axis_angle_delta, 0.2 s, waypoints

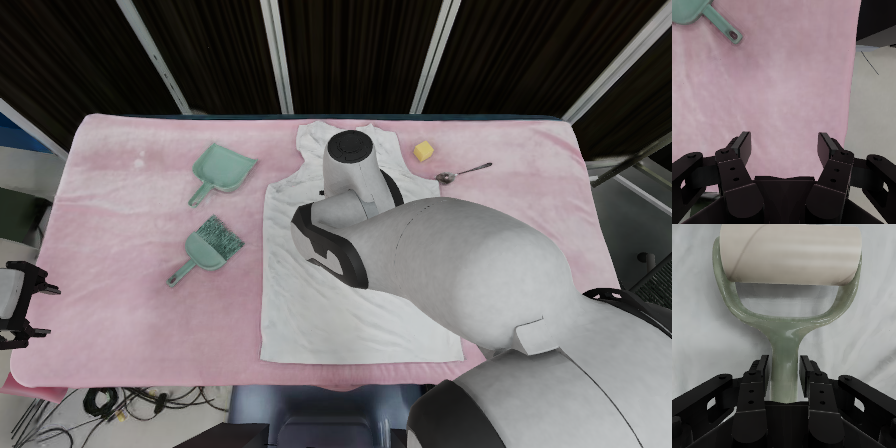R 553 -29 56, 0 0 -100, -100 -5 0, 27. L 316 498 205, 0 0 -100, -100 -4 0, 60. Camera 244 -20 851, 36 2 -93, 3 -100 0

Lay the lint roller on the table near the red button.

right position: -0.1 0.0 4.8; rotation: 0.74 0.65 0.18 0.3; gripper: 0.0
left position: 0.0 0.0 0.0
